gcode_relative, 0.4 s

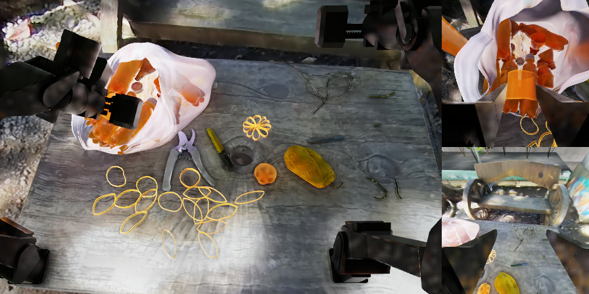R 350 -307 294, 78 1 -62, 1 -100 -1, 86. L 309 172 108, 48 -15 -86, -29 -96 0, 43. Camera -137 -64 718, 50 0 -87, 0 -100 0

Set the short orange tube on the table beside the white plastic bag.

T2 G91 G1 X-0.9 Y1.0 Z3.7 A0.2 B0.0 C-0.2 S37.3
